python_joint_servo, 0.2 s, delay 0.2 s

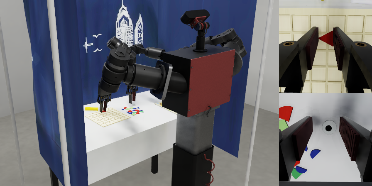R joints -23 86 100 -31 8 92 -3, 626 -148 36, 2 1 -100, 34 -94 0, 39. L joints -25 106 111 -39 144 60 -23, 642 87 27, 24 1 -97, 2 -100 -1, 21. Camera -997 1147 850, 72 -60 -34, -64 -77 0
right.servo_j([-0.409, 1.504, 1.745, -0.547, 0.148, 1.608, -0.055])
right.gripper.move(0.039)
left.servo_j([-0.438, 1.856, 1.939, -0.677, 2.508, 1.055, -0.408])
left.gripper.move(0.021)

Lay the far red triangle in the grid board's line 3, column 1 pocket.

left.servo_j([-0.448, 1.818, 1.924, -0.709, 2.501, 1.083, -0.345])
left.gripper.move(0.018)
